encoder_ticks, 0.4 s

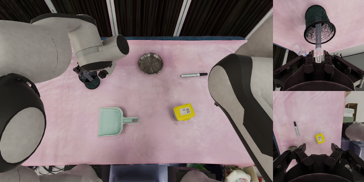R joints 0 -40 -1 -153 1 113 45, 336 -248 305, 0 2 -100, -100 0 0, 85. L joints 7 13 -17 -134 64 121 8, 500 309 135, 10 72 -69, -95 28 16, 34. Camera 112 4 850, 36 3 -93, 5 -100 -1
2054,1598,2037,308,2056,3335,2557,85,2126,2192,1858,524,2775,3430,2142,34

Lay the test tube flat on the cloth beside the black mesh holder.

2054,1598,2037,308,2056,3335,2557,85,2134,2187,1861,516,2774,3456,2148,34
